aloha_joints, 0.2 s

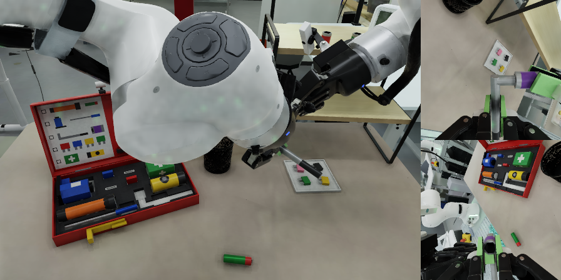R joints 4 -20 5 -135 59 100 -48, 383 -128 280, -17 81 -57, 54 -40 -74, 20. L joints -27 -12 -32 -134 32 161 -125, 328 -120 248, 54 -41 -73, 45 -60 66, 12. Camera -83 26 582, 79 -4 -61, -2 -100 3
[-0.464, -0.216, -0.556, -2.344, 0.561, 2.818, -2.184, 0.14, 0.075, -0.342, 0.087, -2.355, 1.032, 1.742, -0.832, 0.25]

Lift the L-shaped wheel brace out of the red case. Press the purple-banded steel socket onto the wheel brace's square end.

[-0.462, -0.216, -0.558, -2.341, 0.562, 2.817, -2.185, 0.00, 0.073, -0.346, 0.091, -2.363, 1.033, 1.745, -0.834, 0.43]
